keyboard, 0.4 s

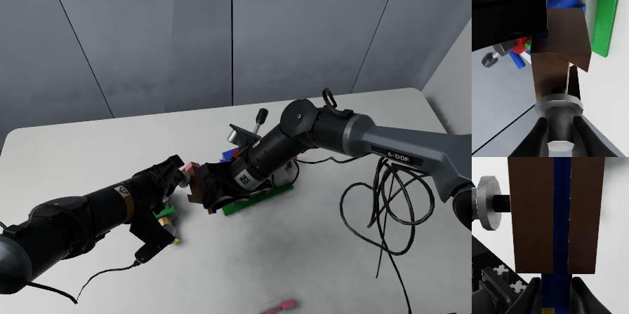R -41 543 266, -66 71 -24, 68 70 20, 18. L -111 517 296, 43 61 66, -66 72 -23, 17. Camera 710, 0 83 55, 100 0 0

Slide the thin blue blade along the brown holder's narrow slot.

R> z13 L> x17
